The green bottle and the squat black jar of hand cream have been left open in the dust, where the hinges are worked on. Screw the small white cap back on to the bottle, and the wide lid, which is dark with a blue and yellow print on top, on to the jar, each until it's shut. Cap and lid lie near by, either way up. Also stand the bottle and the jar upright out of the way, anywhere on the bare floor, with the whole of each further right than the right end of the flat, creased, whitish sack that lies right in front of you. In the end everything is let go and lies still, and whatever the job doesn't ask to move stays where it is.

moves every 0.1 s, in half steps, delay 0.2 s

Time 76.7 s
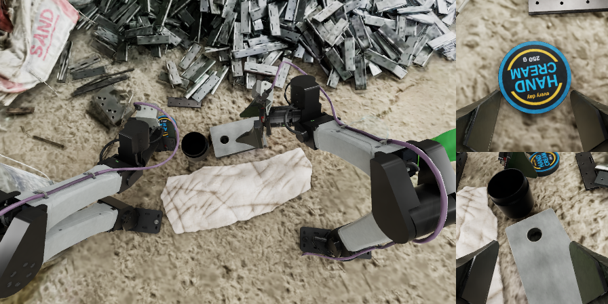C574 R501655314403524504510522597087 L439676319508558581600501490087

R448488487528468520500
R455484488526472520500
R461482490524474520500
R460488487523474517500
R463492484519476514500
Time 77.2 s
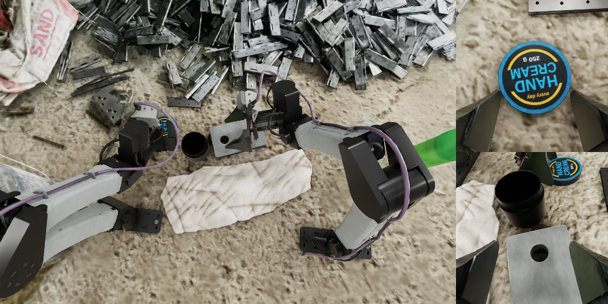C574 R492660311402518490493514599087 L439676319508558581600501490087

R468488487519478514500
R471486490517480514500
R473486490517482514500
R473486490516482514500
R474486488516482514500
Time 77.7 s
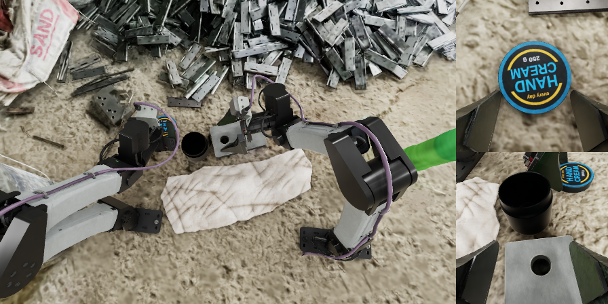C574 R487663309403516483485509598087 L439676319508558581600501490087

R475486491514482513500
R481482494514484513500
R485480495512486513500
R489478496512488511500
R489478496510488510500
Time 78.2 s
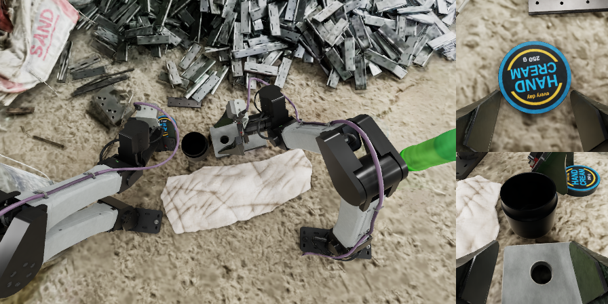C574 R485664308403515480481507598087 L439676319508558581600501490087

R489480496510490510500
R489480496510490510500
R491484496509492508500
R493490496505494505500
R497494497
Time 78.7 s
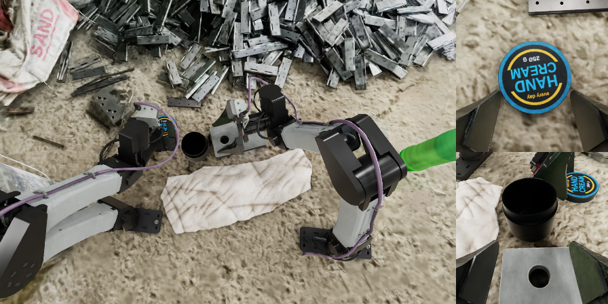C574 R484663308403512478478503597087 L439676319508558581600501490087

hold
hold
hold
hold
hold
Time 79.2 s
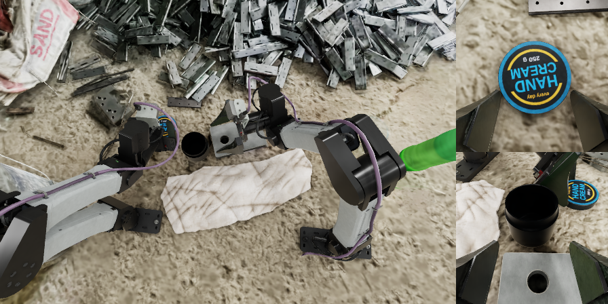C574 R483661307404511475475500597087 L439676319508558581600501490087

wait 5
R493520494497502495500
R486538489493502492500
R480548490493502492500
R477548495497504495500
R473534500500506498500
R471522504504506501500
R478508508504506501500
R478502510504506501500
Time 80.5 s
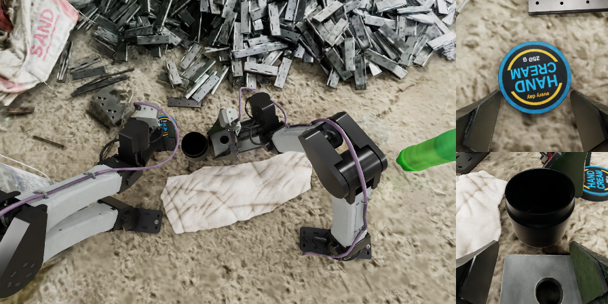C574 R479670304405513473474505596087 L439676319508558581600501490087

R479502512502506500500
R478504510502506500500
R484504509
R484504509500506500500
R484504509498506500500
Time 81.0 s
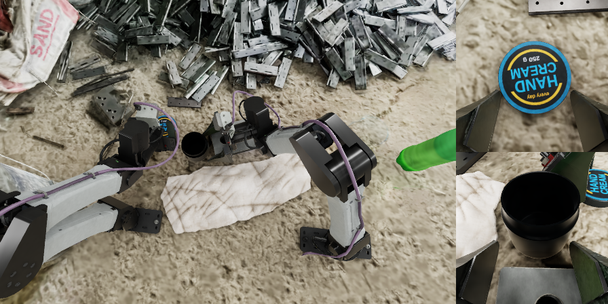C574 R475672303404513474474503596087 L439676319508558581600501490087

R482506508498506498500
R484506507498506498500
R490504508497506497500
R494504507497506497500
R496504507497506497500
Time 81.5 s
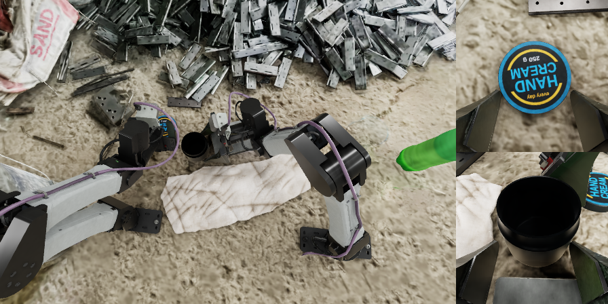C574 R473672303404513474474502597087 L439676319508558581600501490087

R496504507
R497504505
R499504506
R499504506
R501504504
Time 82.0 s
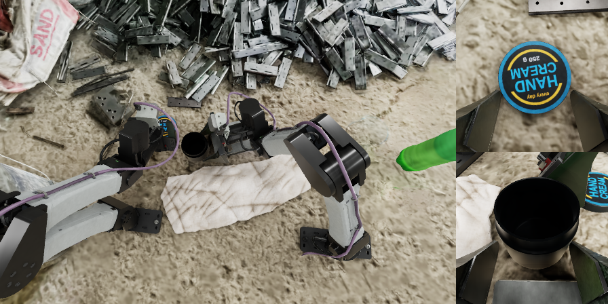C574 R472672303404513475475502597087 L439676319508558581600501490087

R502504502
R502504500
R502504500
R502504500
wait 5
R498502500 L500502502
R492500498 L499502504
R484500497 L500502508
R479502493 L499502512
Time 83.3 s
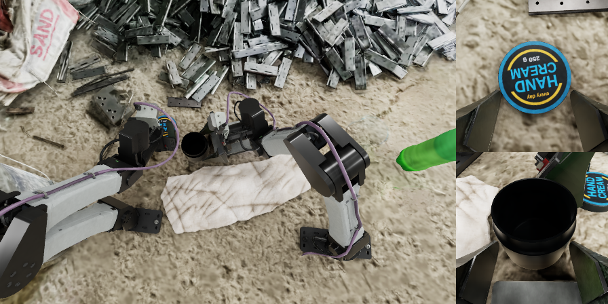C574 R472672304404513476476503597087 L439676320508558581600501490087

R475500491 L501502515
R476500489 L501500516
R480500488 L501500513
R484498490 L500502508
R490498492 L499504504
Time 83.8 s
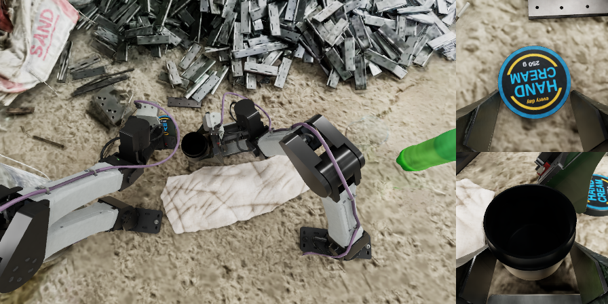C574 R469673303404514477477503597087 L439676321507558581600501491087

R493496492 L499504504
R495496493500496502481 L499504504498500500484
R495498493500496502481 L499504504498500500484
R495498493500496502486 L500502502500500500487
R495496493500496502486 L500502500500500500487
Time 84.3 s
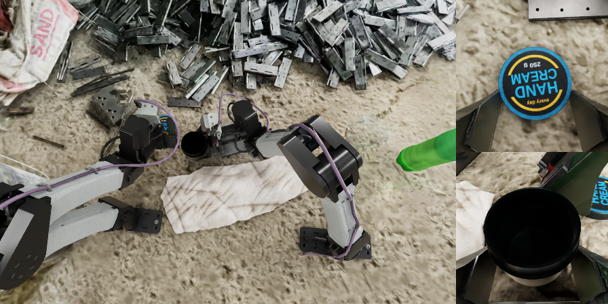C574 R467673303404514477478503597083 L439676322507558581600500491084

R497498495500496502486 L498502500500500500487
R497480495
R497464495
R499446496
R499428496
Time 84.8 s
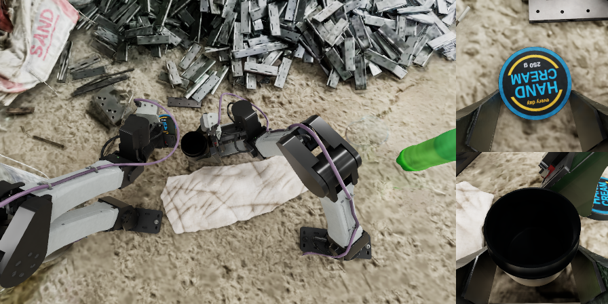C574 R467673303404514477478503597083 L439676322508558581600500491084

R499414496
R497402497503498503490
R496394501509498508490
R493384505514498511490
R501376516517492514490
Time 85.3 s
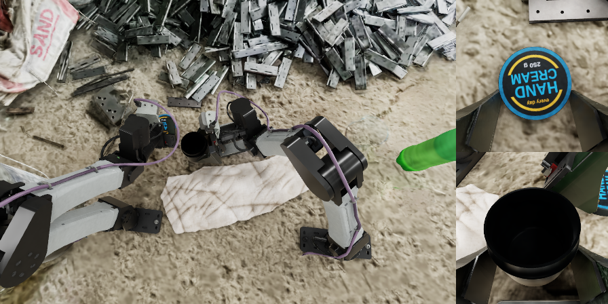C574 R468672302404518476478512597083 L439676322508558581600500491084

R509372524519486516490
R531382537521482519490
R555392540521478519490
R580406536521482519490
R589410523521482519490
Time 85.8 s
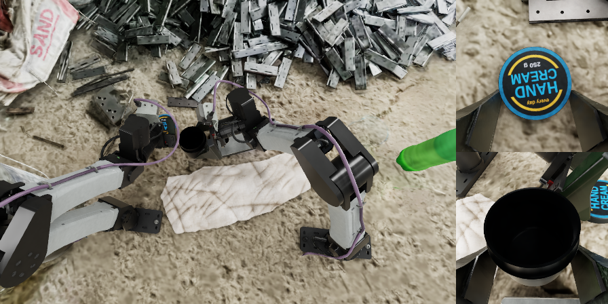C574 R469665304405519474476515596083 L439676322508558581600500491084

R585412506521482519490
R577414494521482519490 L500502498
R563424491520484521490 L500490498
R557432492520486521490 L500478498
R537438491520488523490 L508460502491494506490
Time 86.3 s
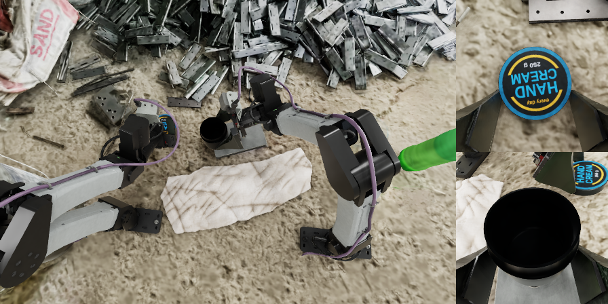C574 R485664310406520472475515596083 L439676322508558581600500491084

R521438490518488522490 L517444508481490510490
R508442490518488522490 L532432515477486511490
R507450487516488522490 L536436506475482513490
R507454487512488521490 L523460487472480515490
R507464485510490519490 L522474474470482514490
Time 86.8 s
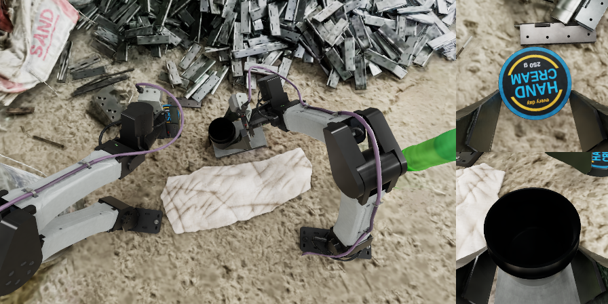C574 R490665311406520472474511596083 L444666327507559581600501491084

R507472487510490519490 L526472467472482515490
R506480489510490519490 L535460469477484513490
R506482493512490521490 L540452466483486513490
R503488495512490521490 L538454457485486513490
R506492493510490519490 L533458450487486514490
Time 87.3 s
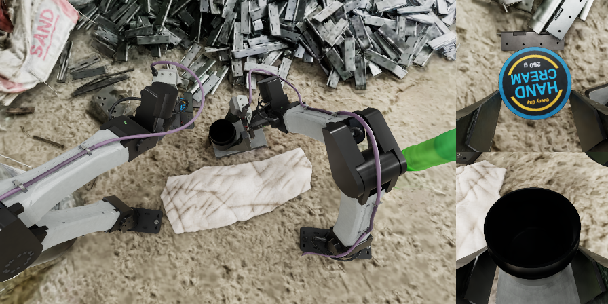C574 R490667310406520472473511596083 L457654327502567574600503494084

R506494493509492516490 L534462444489488512490
R508498491508494512490 L533466440493490513490
R508500491506494509490 L531468439496490511490
R508500491504496509490 L530474435500492510490
R508500491503496507490 L529476433502494509490
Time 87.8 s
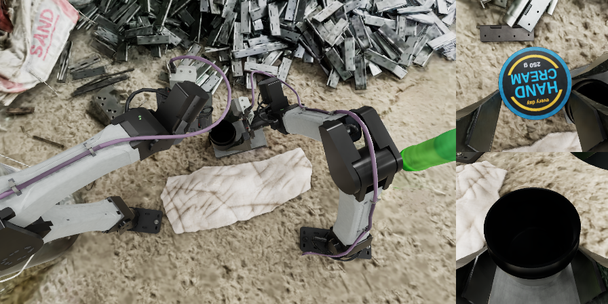C574 R490667310406516470471506595083 L471645320503569572600503493084

R508500491503496507490 L529480431507496508490
R508500491501498504490 L527490432511498504490
R509500494 L524498434516500503490
R509500494 L517506438518500504490
R508498491 L501508455515498505490
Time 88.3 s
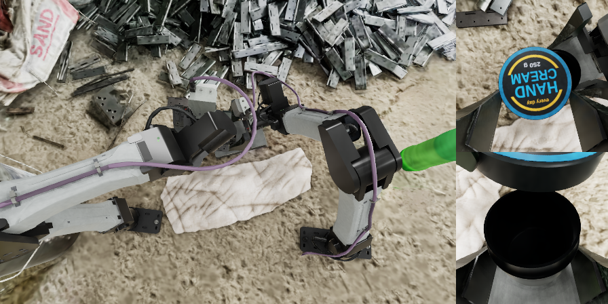C574 R490668310406515470470505595083 L482642308508568573599502488084

R508498491 L495508468516498501490
R508498493 L495504476519498498490
R506498493 L495504476519500496490
R505498495 L500492480518500494490
R503498495 L499486487518498492490
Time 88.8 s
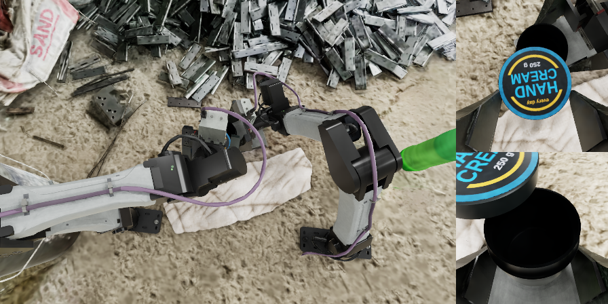C574 R490668310406514469469503595083 L487646297512564576598504482084

R503498497 L498484491516496491490
L494488491516496493490
L494488491515498495490
L494488491515498495490
L493486494513496495490
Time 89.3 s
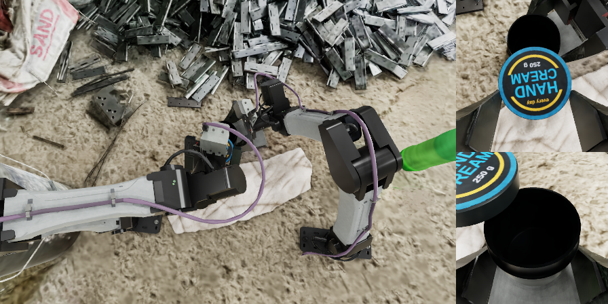C574 R490667309406513469469502595083 L489649292517559579597502478084

L490484498511496496490
L489482502509494498490
L487482501508494500490
L485482501508494500490
L487482501508494500490
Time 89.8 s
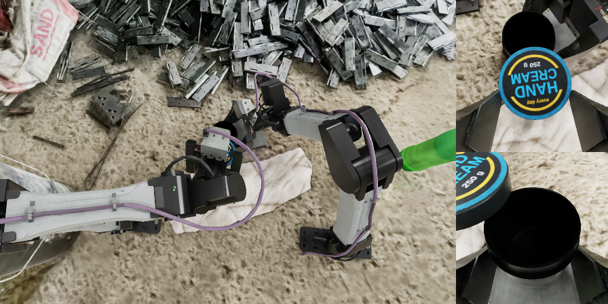C574 R490667309406513469469502595083 L490650291519557580597501476084

L485484501506496499490
L485492501505496503490
L487498501
L490506500501500506490
L494506499
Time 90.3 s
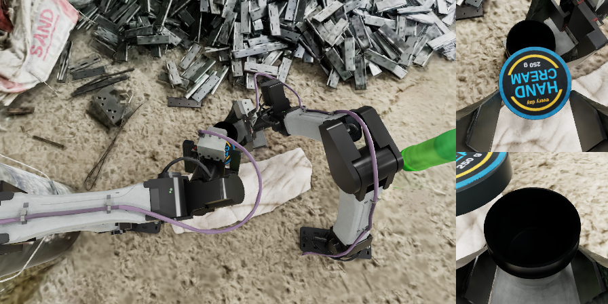C574 R491668309406513469469503595083 L490647291519553583598499479084

L496506499
L496506499
L498504500
L498504500
hold
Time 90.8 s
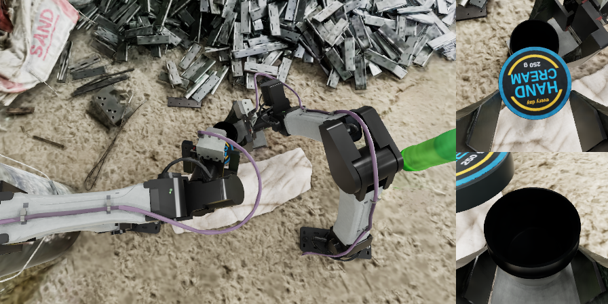C574 R491668309406513469469503595083 L489647291518553583598500479084

hold
hold
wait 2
L508498522502500498490
L513496546507500497490
L521502564507500497490
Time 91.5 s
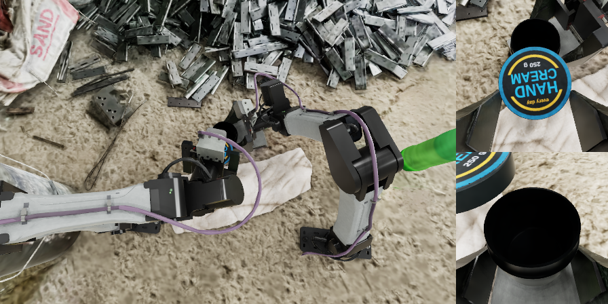C574 R491668309406513469469503595083 L488647291517553583598502479084

L529506567503502495490
L535508548501506494490
L536514534502506492490
L533518527502506492490
L528518522500504492490
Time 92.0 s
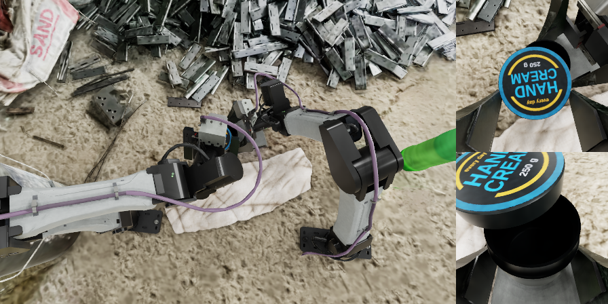C574 R491668309406513469469503595083 L488648301515551585598504480084

L525518518500504492490
L526516514500504490490
L524518513500502492490
L520520512499502494490
L516520514
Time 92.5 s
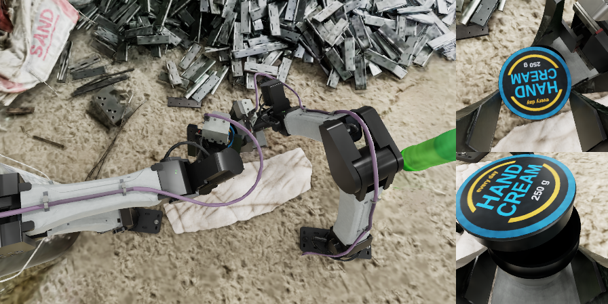C574 R491668309406513469469503595083 L490650304517551585598503479084

L514518513
L511518515
L510518512
L508518512496500501490
L508520512493502503490
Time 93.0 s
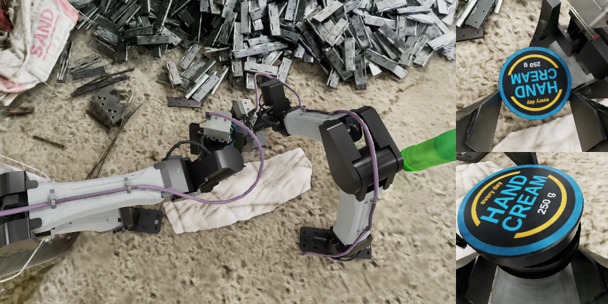C574 R491668309406513469469503595083 L491651305518550585598501479084

L508522510487502503490
L507524508483502504490
L505526503480502508490
L506526499478502508490
L505522497482502506490
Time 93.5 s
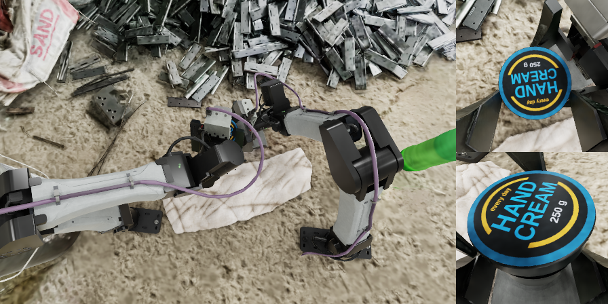C574 R491668309406513469469503595083 L492652307518552584598499479084

L503522497485502505490
L503522497489500504490
L505520497489500502490
L505520497489500502490
L505520497492500500490
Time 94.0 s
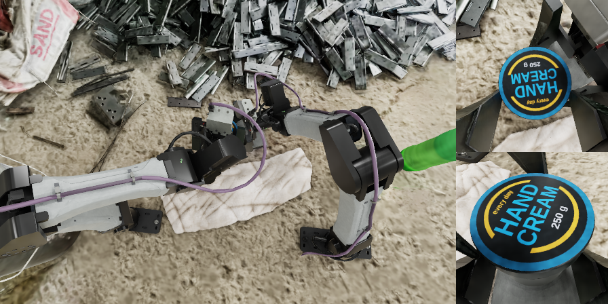C574 R491668309406513469469504595083 L492652308518556581598501478084

L503518497492500500490
L501518496494502501490
L503518497494502501490
L503518497
L501518496
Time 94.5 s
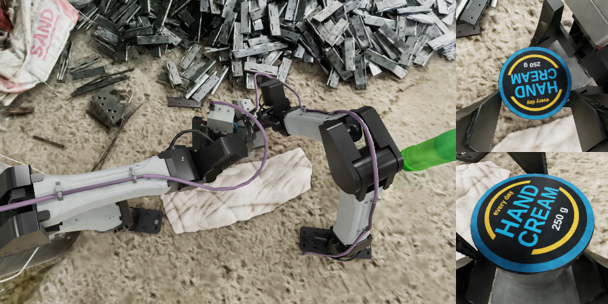C574 R491668309406513469469504595083 L492653308517557580598501479084

L501518496
L501518496
L503518497
L500518498496518501490
L500520502495534503490
L498520500495548503490
L500520500497556503490
L500516500500558502490
L500512500502558502490
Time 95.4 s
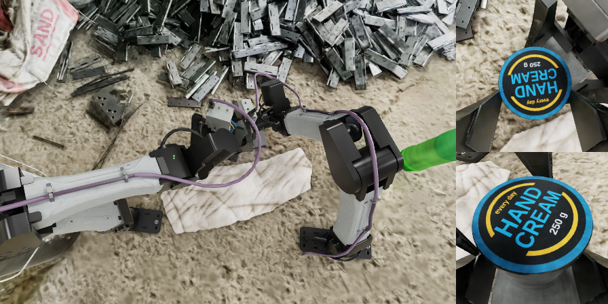C574 R491668309406513469469504595083 L492653308528559576594500466084

L500510500503558503490
L502510500505560503490
L502510500505560503490
L502510498506560501490
L502510498506560501490
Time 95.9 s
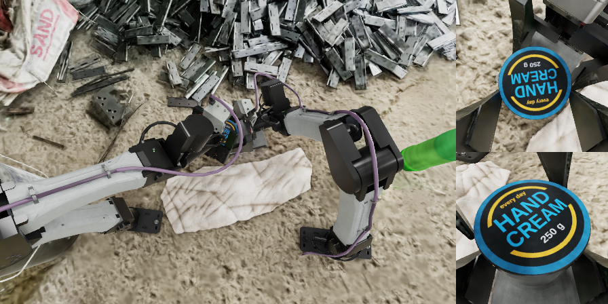C574 R491668309406513469469504595083 L491654308551561561578498437084

L502510498508560502490
L502512498508562502490
L502510498508562502490
L504510499508562502490
L504510499508560502490
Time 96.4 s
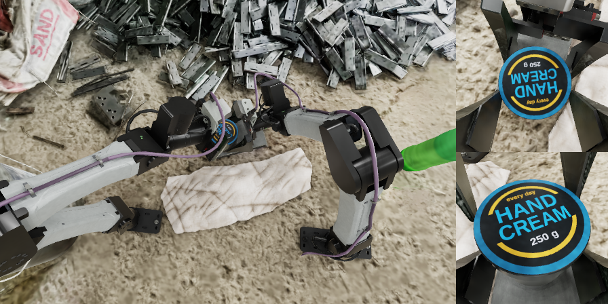C574 R491668309406513469469504595083 L491654309567560543556496417084

L502512498508562502490
L502512498508560502490
L502512498508560502490
L503512497508560502490
L503512497506560501490
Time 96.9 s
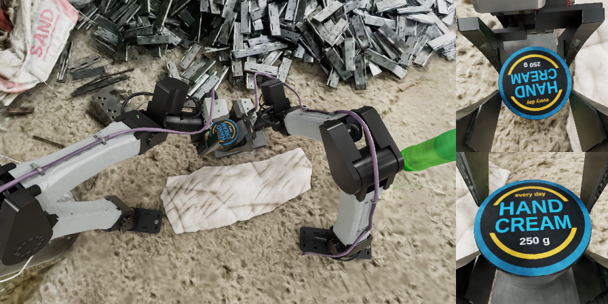C574 R491667309406514469470504595083 L491654310579559515521496402084

L503512497506560501490
L503512497508562500490
L501512494509562498490
L501512494509562498490
L501512494509560498490
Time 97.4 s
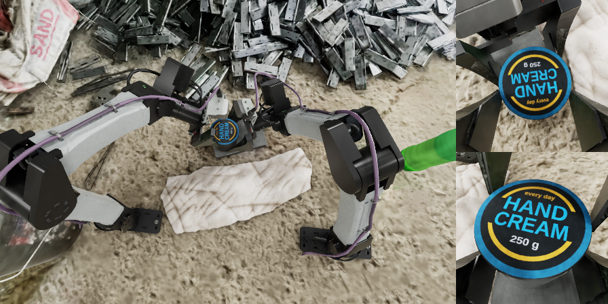C574 R491667309406514469470504595083 L491654311579560490491496401084

L502512492507562497490
L500512492507562495490
L500512492507562495490
L498512491507562495490
L500512492508546493490
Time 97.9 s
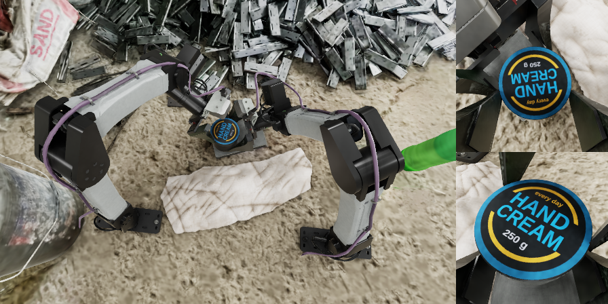C574 R491667310406513469470504595083 L492654312571560463458495410084

L498512491509532494490
L498514491509520496490
L498512491509516498490
L499512494506514499490
L499512494506512499490
